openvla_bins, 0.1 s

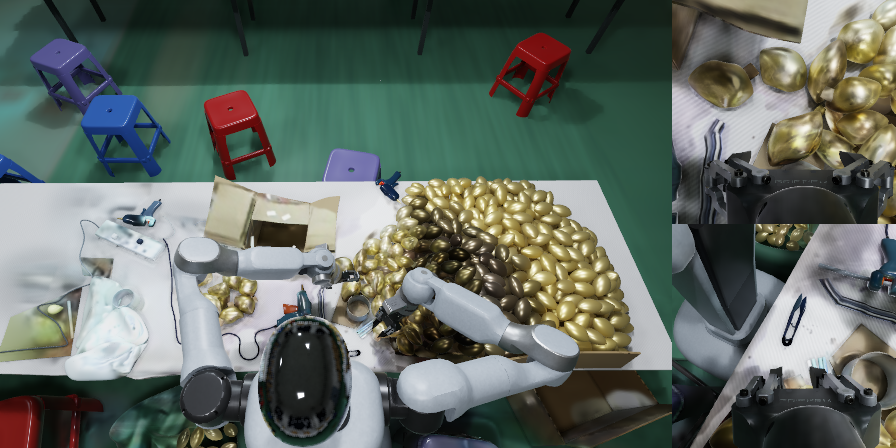R 137 367 1274, -36 64 68, -45 -76 47, 32. L 33 225 1399, 29 34 90, 94 -28 -20, 101. Camera 1413, -1 -52 -85

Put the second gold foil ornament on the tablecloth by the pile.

128 128 128 128 128 128 76 132 132 137 128 128 127 255
